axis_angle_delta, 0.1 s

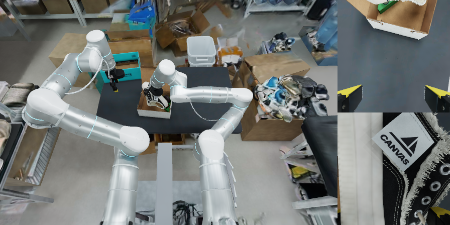R 752 155 191, 29 35 -89, -70 71 5, 80. L 739 392 270, 0 0 -100, -99 -12 0, 85. Camera -117 -18 1266, 53 2 -85, 0 -100 -2

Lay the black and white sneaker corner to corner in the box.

right position: 0.0 -0.2 -1.5; rotation: -0.45 0.84 0.30 0.9; gripper: 3.9
left rotation: -0.71 0.12 0.69 0.1; gripper: 8.5
